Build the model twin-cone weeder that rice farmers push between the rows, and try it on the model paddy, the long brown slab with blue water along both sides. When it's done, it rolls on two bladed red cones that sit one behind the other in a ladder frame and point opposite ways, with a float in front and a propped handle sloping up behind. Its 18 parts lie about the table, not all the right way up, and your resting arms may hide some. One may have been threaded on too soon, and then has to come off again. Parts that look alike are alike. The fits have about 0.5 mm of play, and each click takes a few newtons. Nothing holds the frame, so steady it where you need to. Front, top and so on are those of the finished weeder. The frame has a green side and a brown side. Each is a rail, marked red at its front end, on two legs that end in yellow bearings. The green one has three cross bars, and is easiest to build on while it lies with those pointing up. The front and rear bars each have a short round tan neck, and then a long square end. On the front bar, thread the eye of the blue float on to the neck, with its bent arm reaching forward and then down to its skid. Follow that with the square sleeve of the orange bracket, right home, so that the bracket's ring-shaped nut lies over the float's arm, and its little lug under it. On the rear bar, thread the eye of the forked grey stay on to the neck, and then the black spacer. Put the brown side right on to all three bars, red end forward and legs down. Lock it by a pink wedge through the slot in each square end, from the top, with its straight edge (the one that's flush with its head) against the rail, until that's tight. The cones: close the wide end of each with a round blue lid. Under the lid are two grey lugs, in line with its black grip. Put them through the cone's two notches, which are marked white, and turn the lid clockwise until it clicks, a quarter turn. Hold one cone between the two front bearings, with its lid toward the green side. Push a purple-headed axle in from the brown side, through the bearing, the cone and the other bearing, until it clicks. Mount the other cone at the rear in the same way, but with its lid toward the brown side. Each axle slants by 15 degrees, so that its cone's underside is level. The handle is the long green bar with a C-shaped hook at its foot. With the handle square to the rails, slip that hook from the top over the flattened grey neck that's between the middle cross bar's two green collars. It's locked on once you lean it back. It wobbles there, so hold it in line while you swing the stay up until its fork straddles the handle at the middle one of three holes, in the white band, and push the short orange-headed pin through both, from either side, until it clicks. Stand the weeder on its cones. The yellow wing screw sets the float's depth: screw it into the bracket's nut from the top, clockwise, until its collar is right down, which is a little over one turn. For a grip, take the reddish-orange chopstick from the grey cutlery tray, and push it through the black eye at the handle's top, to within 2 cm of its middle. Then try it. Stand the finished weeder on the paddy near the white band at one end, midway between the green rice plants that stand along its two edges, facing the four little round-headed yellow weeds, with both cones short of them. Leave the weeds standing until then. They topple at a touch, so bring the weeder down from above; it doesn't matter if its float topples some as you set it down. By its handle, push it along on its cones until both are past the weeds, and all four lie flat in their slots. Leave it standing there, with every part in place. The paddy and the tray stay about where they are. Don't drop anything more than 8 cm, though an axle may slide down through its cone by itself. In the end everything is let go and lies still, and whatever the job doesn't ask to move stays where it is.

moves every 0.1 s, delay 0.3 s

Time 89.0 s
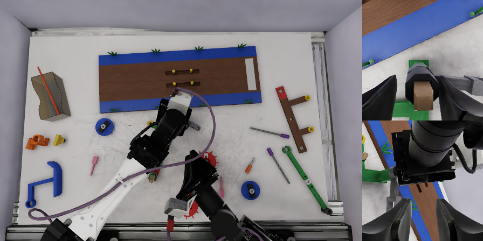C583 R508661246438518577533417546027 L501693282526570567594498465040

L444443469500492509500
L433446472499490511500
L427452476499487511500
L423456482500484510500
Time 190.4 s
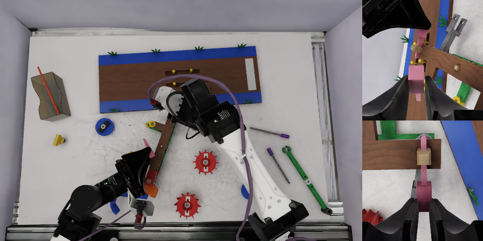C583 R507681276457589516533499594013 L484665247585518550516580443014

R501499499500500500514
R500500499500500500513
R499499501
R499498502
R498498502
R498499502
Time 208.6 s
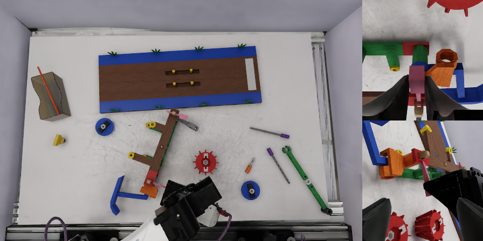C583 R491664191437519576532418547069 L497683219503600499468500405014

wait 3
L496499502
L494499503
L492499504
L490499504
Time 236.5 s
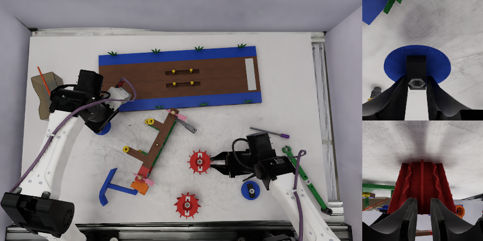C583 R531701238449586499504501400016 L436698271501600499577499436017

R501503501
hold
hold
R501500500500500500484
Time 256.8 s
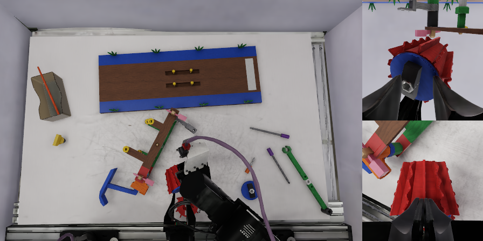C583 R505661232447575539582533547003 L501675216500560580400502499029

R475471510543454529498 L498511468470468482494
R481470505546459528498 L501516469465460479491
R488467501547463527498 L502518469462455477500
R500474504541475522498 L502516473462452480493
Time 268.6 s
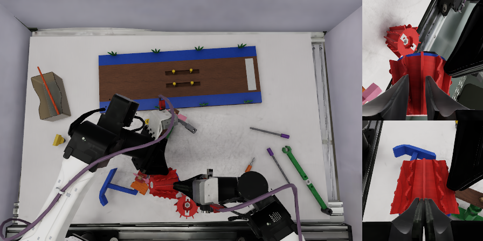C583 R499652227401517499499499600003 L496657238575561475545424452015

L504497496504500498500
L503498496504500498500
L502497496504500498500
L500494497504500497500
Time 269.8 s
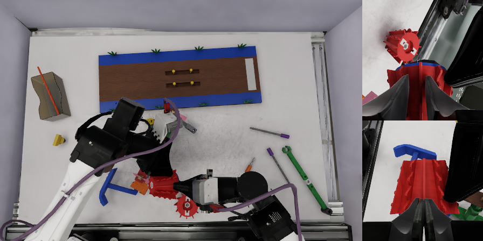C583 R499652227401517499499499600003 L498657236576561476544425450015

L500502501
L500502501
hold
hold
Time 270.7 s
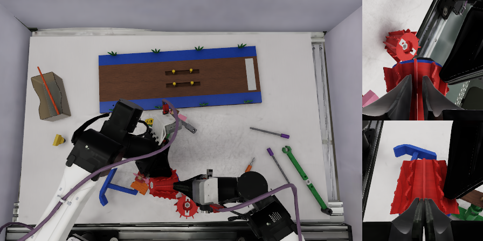C583 R499652227401517499499499600003 L497657237576561477544426449003

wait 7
R500500500500500500516
R500500500500500500516
R501500500500500500514
R501500500
hold
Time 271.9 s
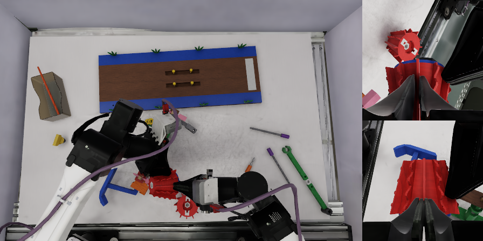C583 R498652227401517499499499600016 L498657237576561477544426449003

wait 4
R515501497499499498500
R530502494497499497500
R540504501494502495500
R544505506492506494500
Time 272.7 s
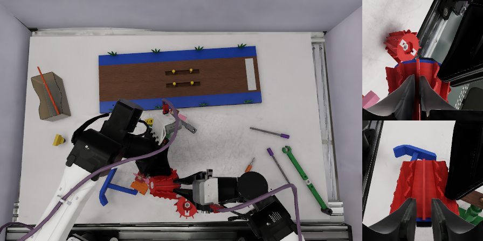C583 R499652227401517499499499600017 L498657237576560477543426449003

R540519524488515487500
R537532541484523481500
R541546550480528474506
R548560554476532469506
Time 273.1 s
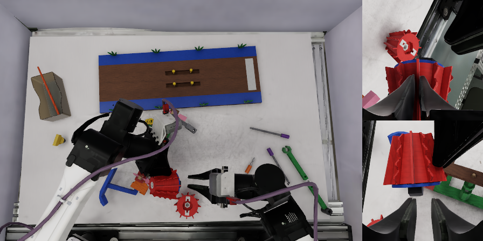C583 R509653231403522505506504600017 L498657237576560477543426449003

R559568545473532466507
R567567536473531464500
R574562524472528462505
R579559515472526461500
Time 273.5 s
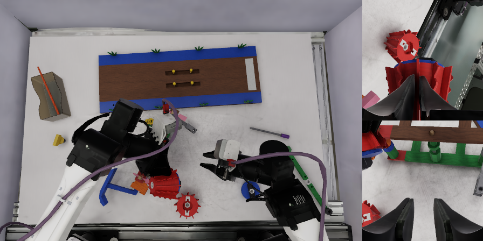C583 R522666248416548525537517591023 L498657237576560477543426449003

R585554502470523459506
R589550491468520459500
R592542481466516458505
R594534473464514458500
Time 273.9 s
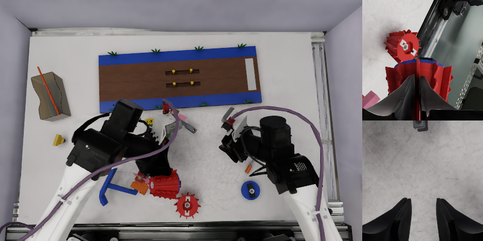C583 R539681258442576529563520575027 L498657237576560477543426449003

R588525468465510461500
R581516465466507465500
R564509470472504473500
R550504475477502480500
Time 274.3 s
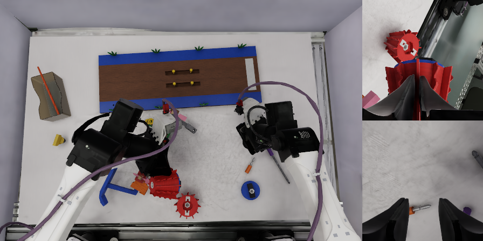C583 R566695258484598509583508555032 L498657237576560477543426449003

R532500480484500488500
R519497484488499493500
R511496486491499496500
R507497488493499497500
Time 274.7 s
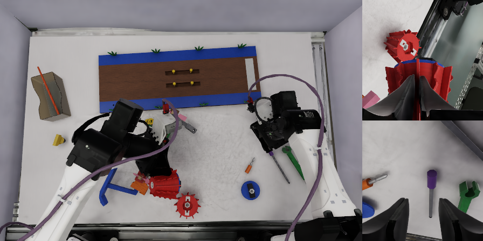C583 R581698255505600492587500550032 L498657237576560477543426449003

R506499488493499497500
R506499488493499497500
R505500489494499498500
R504500493496500499500
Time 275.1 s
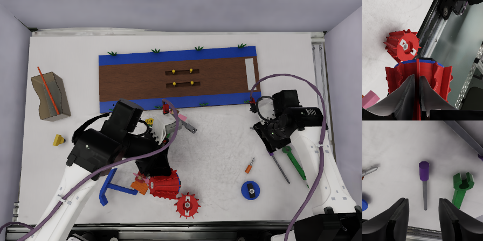C583 R582697254507599490587499550032 L498657237576560477544426449003

R503499497
hold
hold
hold
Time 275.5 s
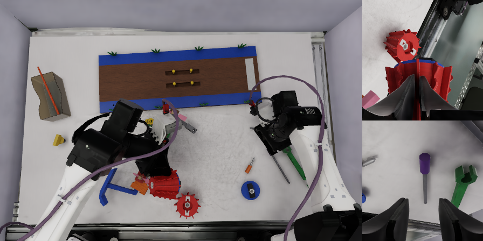C583 R584698252509598485586500551032 L498657237576560477544426449003

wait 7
R500513502502500500500
R501523503504499500500
R502531504504499500500
R503532498
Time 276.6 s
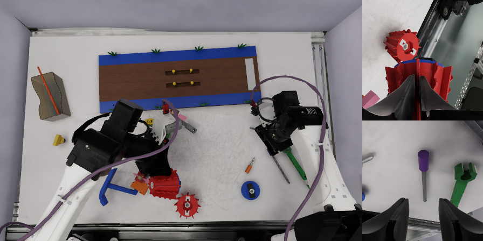C583 R584697252509598485586500550032 L498657237576560477544426449003

R503527499
R503523497
R502519496
R502515496500500500500
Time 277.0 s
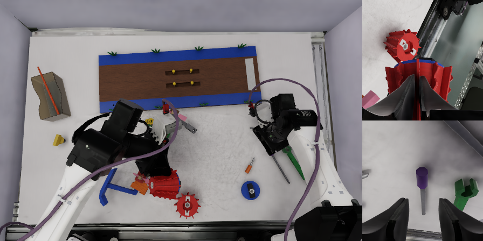C583 R584705252509599487586499551032 L498657237576560477544426449003

R502513494
R502513493498500500500
R502514490497500500500
R501514489496500500500
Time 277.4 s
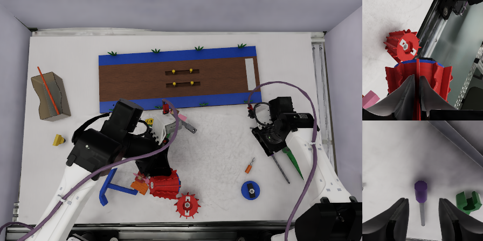C583 R585708252508599488586499551032 L498657237576560477544426449003

R501512490497500500500
R501509492
R501507493
R501505494
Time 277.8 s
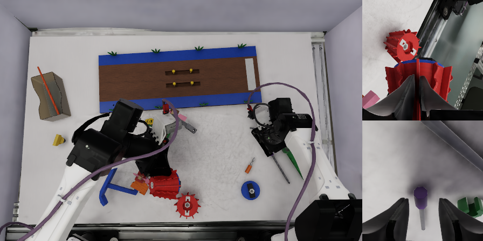C583 R585711251508599487586499551032 L498657237576560477544426449003

R501505494
R501505493
R500504494
R500503496
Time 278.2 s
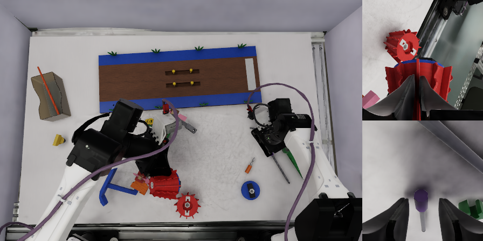C583 R585711251508599487586500551032 L498657237576560477544426449003

hold
hold
hold
R500500501500500500467
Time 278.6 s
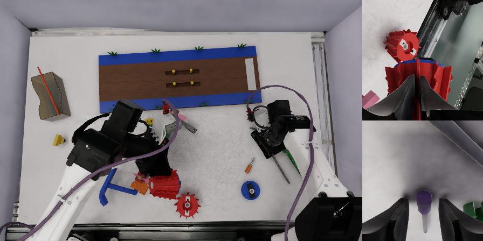C583 R585712249508598485586500551032 L498657237576560477544426449003

R500500501500500500467
R499500500500500500478
R499500500500500501488
R499500500500500501488
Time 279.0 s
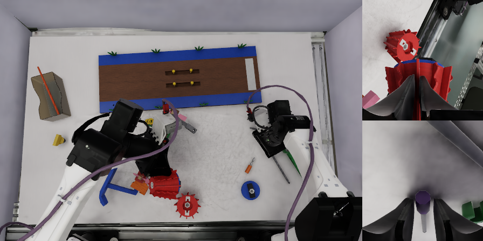C583 R586712249509598485586500551017 L498657237576560477544426449003

R499500500500500501488
R499487497499500501490
R499474493497500501490
R500467497498500500490
R500461502501500500490
R500467506504500500490
R500474503504500500490
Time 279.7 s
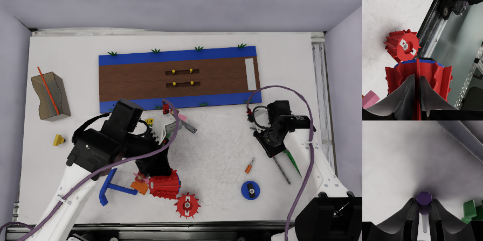C583 R586711247509598482586501551012 L498657237576560477544426449003

R500478501503500500490
R500480502503500500490
R500481503503500500490
R499481504504500500490
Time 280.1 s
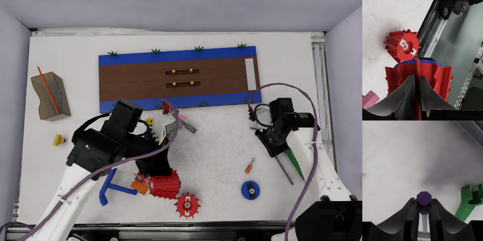C583 R586707248509598482586501551012 L498657237576560477544426449003

R500483504504500500490
R500487503503500500490
R499494501
hold
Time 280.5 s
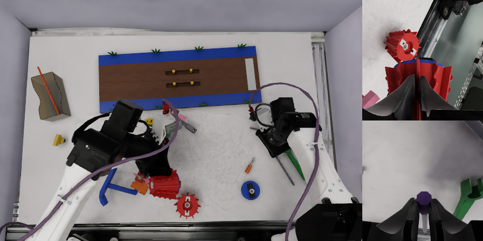C583 R586705249509598483586501551012 L498657237576560477544426449003

R500504499
R500504499
R500504500
R500504500
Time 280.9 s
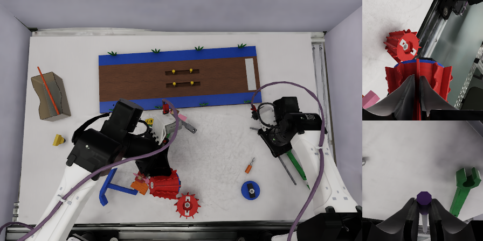C583 R586701249509599486586499551012 L498657237576560477544426449003

R500504500
R500504500
R500504500
R500504500
R500504500
R500504500
R500504500
R500503500
R500502500
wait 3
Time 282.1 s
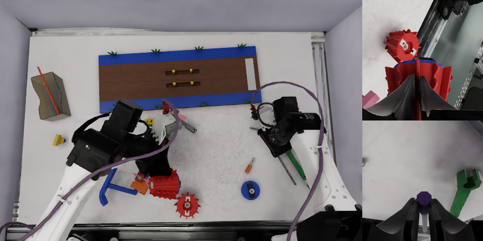C583 R586702249509598485586500551012 L498657237576560477544426449003

R477490519508500507490 L501490501486489502498
R455480539516500513490 L502481502472477505498
R437467555523499518490 L503474504463470506498
R426457562526498520490 L502470507459468506498
R423451554525498522490 L500469512457466505498
R424447547523498523490 L499469516456466504498
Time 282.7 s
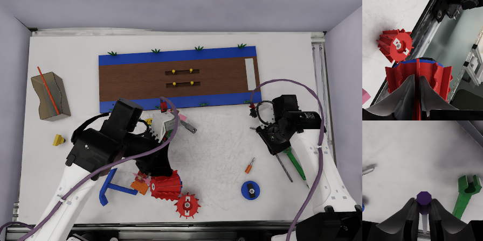C583 R579699256502600494585501552012 L498654237577560478552421467003

R424443538521497524490 L492478519461466505498
R423438534521496524490 L485485522466468506498
R421432527520494525490 L473498526475469509498
R421428521519492526490 L464508529482470512498
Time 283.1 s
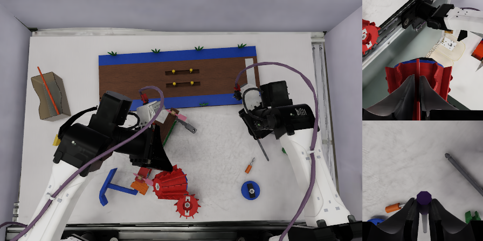C583 R557686270482597515582506557012 L497647242580557483560421514003

R423425514519492525490 L447520533486467517498
R426424509519491525490 L434529532488465520498
R422430507520491522490 L424533527489463522498
R417433508522491520490 L419530523491463522498
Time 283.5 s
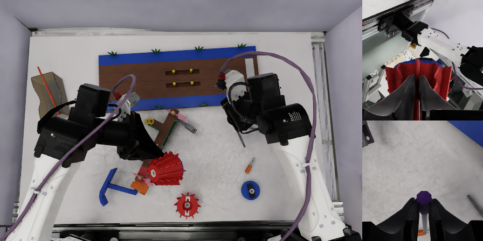C583 R536669276461588528575513565012 L488649252579562495556432547003

R410444510525493515490 L418528516492463521498
R406454511526495511490 L418528512492464521498
R405464507525497510490 L419530506491463520498
R405469505525499510490 L421530502490463518498
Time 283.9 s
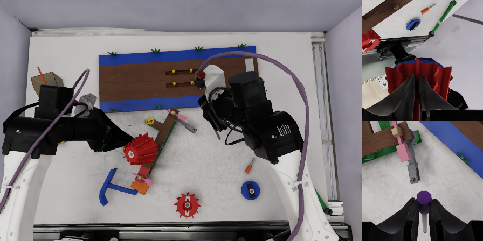C583 R514655276445575535565513575012 L464659259564576510546452575003

R408469499523501512490 L435538498488465513498
R409466494522502514490 L448544497486467508498
R414463487520502516490 L472558495481470501498
R418460482519502518490 L489568494478472496498
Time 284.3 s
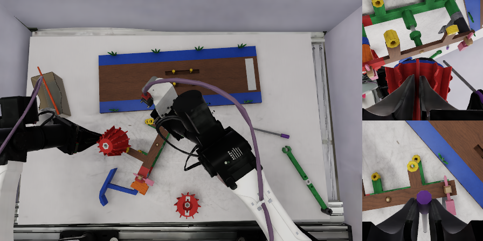C583 R485651271437566542557502582012 L440669260546587519522469592003

R431459482517502518490 L501573488476475493498
R442459484515502518490 L507576483474476492498
R459468490511502516490 L509564480477480492498
R471478494509503514490 L510549480481483493498
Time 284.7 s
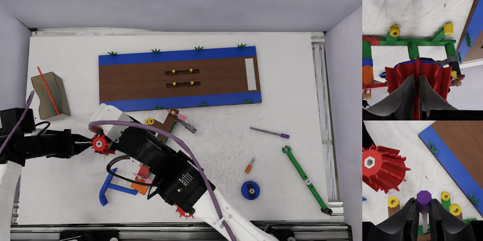C583 R461649261430555546553497585012 L435687256543590511496490599003

R484491497506503510490 L513528485487488495498
R493501496503503507490 L518521486491492495498
R496489496504503507490 L520510488494496496498
R498477496504502508490 L521502489496499497498
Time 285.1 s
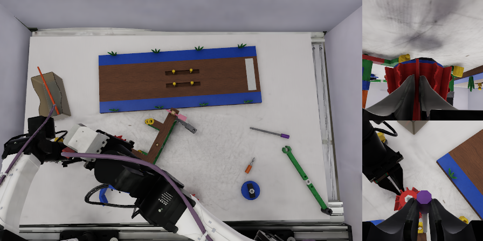C583 R452649257427548548552495585012 L437704250547588500480510597003

R499477496503502507490 L517499490497500497498
R499477495503502506490 L511498492498499498498
R499477495503502506490 L506499492
R499477495503502506490 L505499492
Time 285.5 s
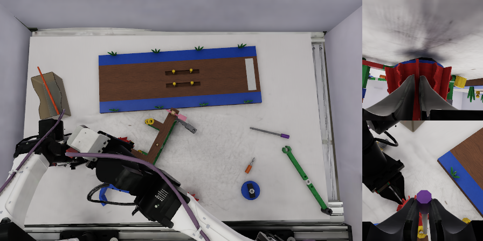C583 R451652257427547549553495585012 L441706249548588498478515596003

R499477495503501506490 L505499491
R499478496502501506490 L505498491
R499479499503500506490 L504497492
R499483502503501505490 L503496496
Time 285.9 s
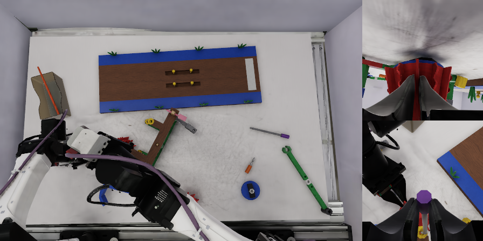C583 R451652256427547549554495584012 L441706249548587498477515596003

R500490503502500503490 L502497498
R499498503
R500503502 L500501498
R500505502
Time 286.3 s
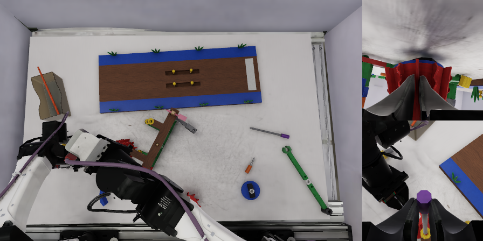C583 R451645255425541551555496584012 L442706247549587498477516596003

R500504502
R500504501
R499504501
R499504500
R499504500
R499504500
R499504500
R499504500
R499504500
R499504500
R499504500
R499504500
R500503501
R502504504501506498490 L491484516500500503498
R505504506501513497490 L481468532500501507498
R502504503502513497490 L473451551504501510498
R499504500501513498490 L466444561507501513498
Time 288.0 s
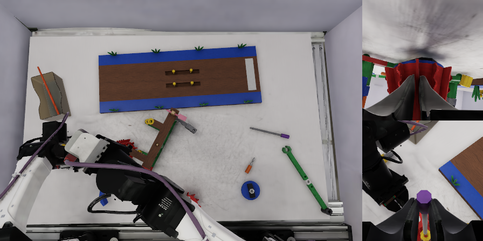C583 R451645255424541551555496584012 L443706247550587497477517596003

R497502498501509499490 L465450548506500514498
R498501500500506500490 L466456536504500514498
R501500502500505500490 L474469524504508514498
R502499503500504500490 L481477519504515515498
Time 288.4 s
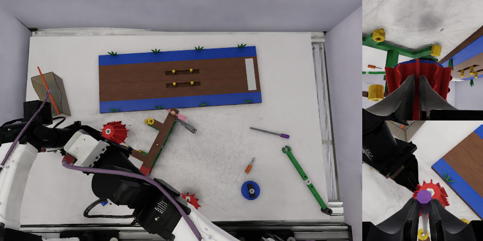C583 R451646255430542558562493579012 L436687266543590506476504597003

R501499503500504500490 L491494516506527517498
R501499502500503500490 L500506515507536518498
L512520513507546519498
L521527512507552518498
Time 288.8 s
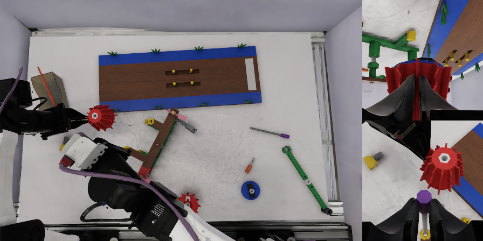C583 R451646255432542560563493577012 L430676274534594510485495599003

L524534509506554515498
R499501499 L523538505504553512498
R499501499 L517540499501545505498
L513541495498538500498
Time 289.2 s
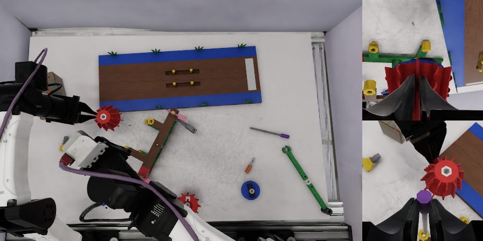C583 R451646256433542561565493576012 L438682278524597502530491595003

L505541487493525491498
L502542481489516484498
L498540476485507481498
L495539476485500480498
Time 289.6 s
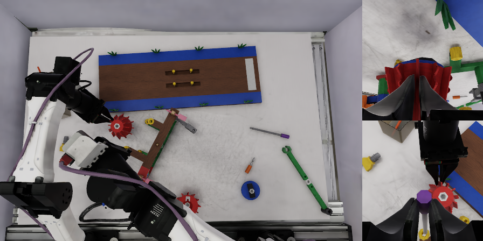C583 R451647256433542561565493576012 L444693276522597491561493579003

L498529483490498485498
L504519486495499490498
L512508491500501494498
L515501492502501497498
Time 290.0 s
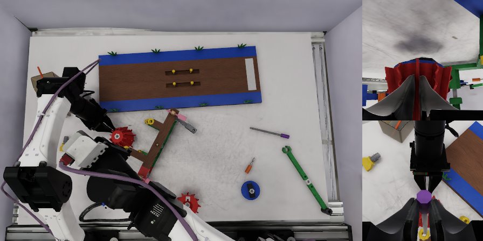C583 R451647256433542561565493576012 L444704266539588472565496576003

L512497497503502498498
L508494502505502500498
L505494506506501501498
L502494507506501501498
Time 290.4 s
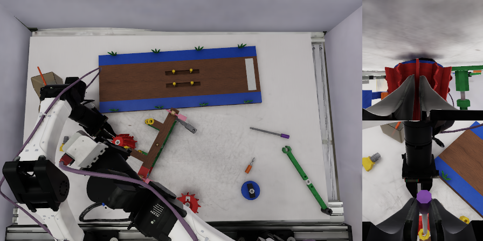C583 R451647256433542561565493576012 L446708261544583467564497577003

L502494507506501501498
L502494507506501500498
L502494506505501501498
L501495504504500501498
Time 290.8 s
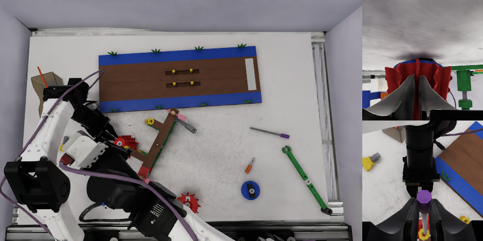C583 R451647256433542561565493576012 L447708261544583467564496576003

L500496502
hold
L498501499
L499502498
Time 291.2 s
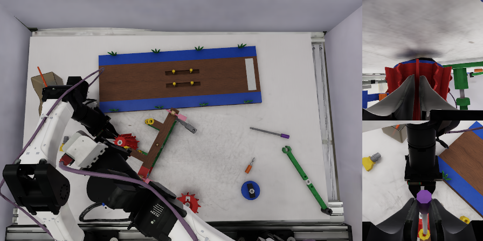C583 R451647256433542561565493576012 L448706263544585471565492576003

L499502498
L501502497
L504501496
L506500495
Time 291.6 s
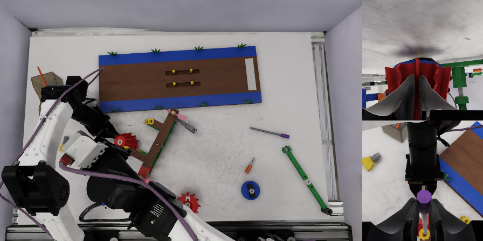C583 R451647256433542561565493576012 L448706263544585472565492576003

L506499497
L506497497
L506496496
L506495495
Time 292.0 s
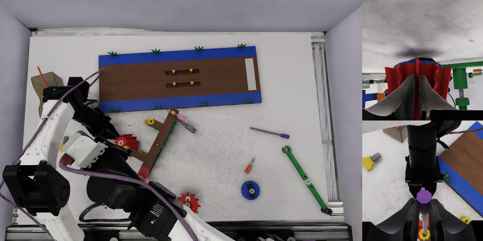C583 R451647256433542561565493576012 L449706261543585470565494576003

L506496496
L504497499
L503499500
hold
